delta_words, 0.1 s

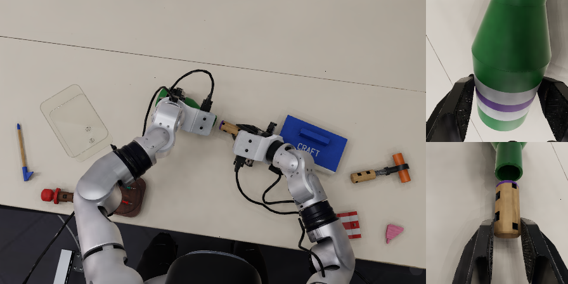R 57 944 271, -64 55 53, 33 -43 84, 22. L -85 938 333, 1 89 46, -33 44 -83, 54. Camera 970, 0 97 25, 100 0 0

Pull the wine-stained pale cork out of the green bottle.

R right 1 up 2 tipaway 0 close 22 L left 1 down 1 near 2 tipnear 1 close 40
